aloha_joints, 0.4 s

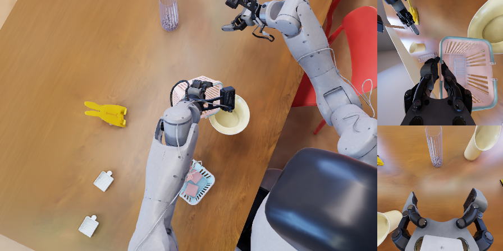R joints -66 -57 111 -85 -54 -29 61, 539 -484 223, 78 13 -61, 17 -99 0, 121. L joints 5 -84 -3 -74 88 -39 -2, 453 -204 279, 16 -74 -66, -46 53 -71, 2. Camera 288 103 1368, 11 -16 -98, -81 -59 0
[0.079, -1.459, -0.060, -1.294, 1.538, -0.673, -0.031, 0.02, -1.160, -1.000, 1.934, -1.492, -0.941, -0.498, 1.067, 1.00]

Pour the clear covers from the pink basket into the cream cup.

[0.062, -1.545, -0.022, -1.190, 1.602, -0.648, 0.030, 0.00, -1.160, -1.000, 1.934, -1.492, -0.941, -0.498, 1.067, 1.00]
